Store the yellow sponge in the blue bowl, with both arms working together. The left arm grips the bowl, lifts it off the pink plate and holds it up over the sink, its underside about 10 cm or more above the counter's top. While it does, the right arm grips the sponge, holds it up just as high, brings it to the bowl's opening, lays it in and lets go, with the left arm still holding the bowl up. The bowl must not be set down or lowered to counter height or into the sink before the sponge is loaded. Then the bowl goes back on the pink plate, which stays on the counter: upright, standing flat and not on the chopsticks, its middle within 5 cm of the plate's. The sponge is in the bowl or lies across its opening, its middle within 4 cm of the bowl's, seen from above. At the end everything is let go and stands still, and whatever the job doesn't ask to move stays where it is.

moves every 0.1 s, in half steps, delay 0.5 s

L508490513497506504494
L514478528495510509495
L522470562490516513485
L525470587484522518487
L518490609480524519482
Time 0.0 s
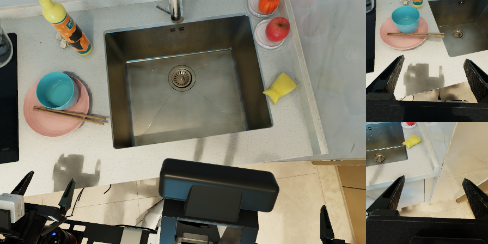C580 R587637225513541590599499486093 L423642243512545589599497488093

L511508618480526515488
L480534626479516513483
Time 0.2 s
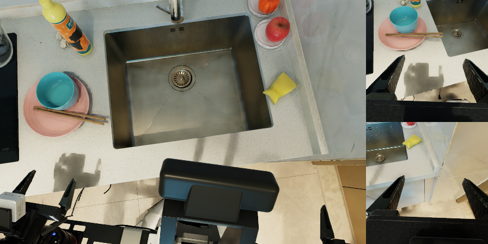C580 R587637225513541590599499486093 L424641244514546588599498485089

L476548626481520509488
L459568618483518506484
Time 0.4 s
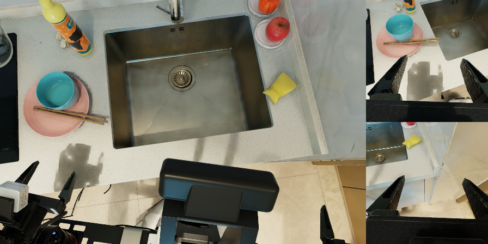C580 R587637225513541590599499486093 L427637251518547586597503478079

L450580609486516504490
L437590591488512502487
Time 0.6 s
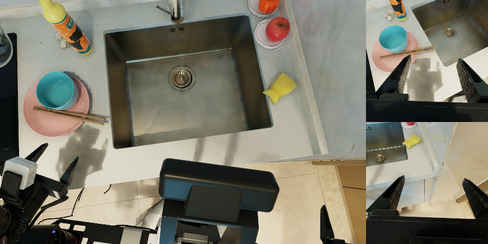C580 R587637225513541590599499486093 L430635260525552582594508466068

L435594573490512497491
L446578547492508497492
